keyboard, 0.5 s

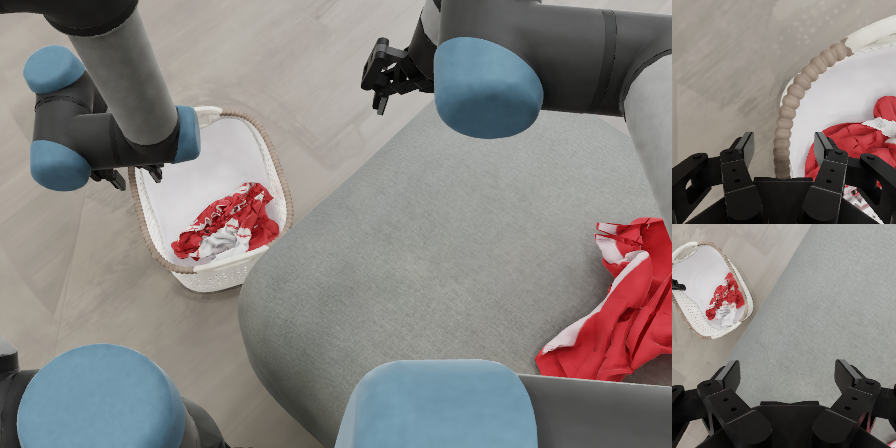R 92 655 509, -12 99 11, 98 14 -14, 85. L -339 1074 699, 18 98 2, 97 -18 13, 55. Camera 812, 0 87 49, 100 0 0

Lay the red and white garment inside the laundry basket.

L> a11 r62 s2 z14
